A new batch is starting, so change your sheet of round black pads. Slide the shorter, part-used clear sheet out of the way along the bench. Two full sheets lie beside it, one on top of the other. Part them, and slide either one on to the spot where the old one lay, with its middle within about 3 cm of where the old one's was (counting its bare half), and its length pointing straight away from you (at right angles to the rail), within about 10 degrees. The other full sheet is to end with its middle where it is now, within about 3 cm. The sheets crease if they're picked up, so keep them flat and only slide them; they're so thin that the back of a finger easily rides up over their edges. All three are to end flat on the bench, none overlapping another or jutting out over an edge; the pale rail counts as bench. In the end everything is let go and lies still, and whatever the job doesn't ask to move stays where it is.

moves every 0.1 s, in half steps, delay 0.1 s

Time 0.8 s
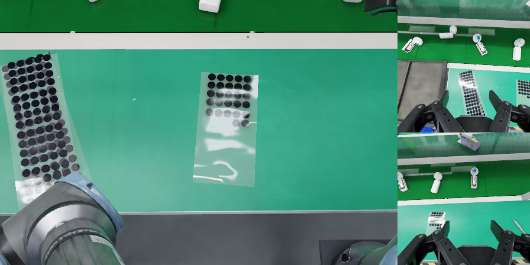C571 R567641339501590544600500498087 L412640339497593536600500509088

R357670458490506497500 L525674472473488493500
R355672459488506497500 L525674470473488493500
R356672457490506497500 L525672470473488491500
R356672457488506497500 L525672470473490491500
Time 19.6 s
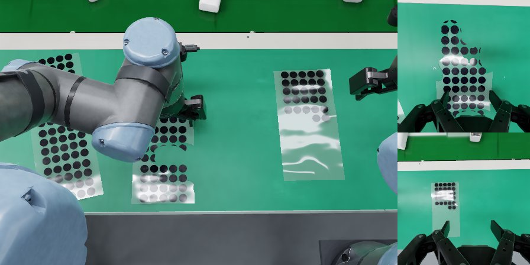C571 R579687329500599514600500502087 L485722328504600500600496503088

L452496495
L452506493
L456512494
L468512495
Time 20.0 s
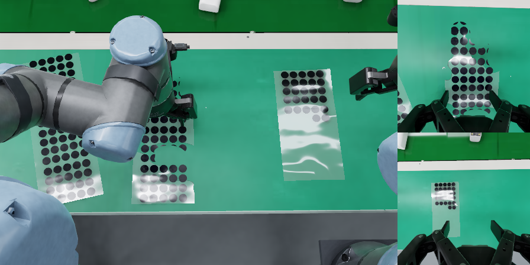C571 R579687329500599514600500502087 L481721328504600500600496503088

L480510496
L488508497
L494506499
L498504500
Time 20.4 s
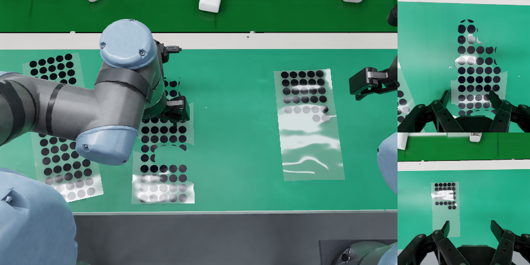C571 R579687329500599514600500502087 L478723327504600500600496503088

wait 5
L502502498
L504502498
L508502499
L512500499
L514500499
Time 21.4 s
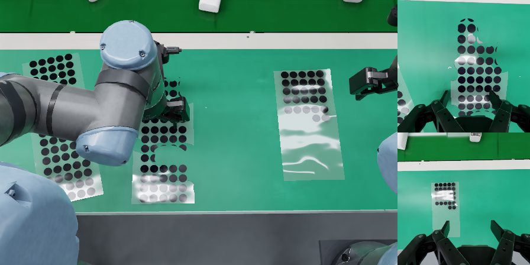C571 R579687329500599514600500502087 L478723327504600500600496503088

L520498502
L524498502
L528498503
L530500501
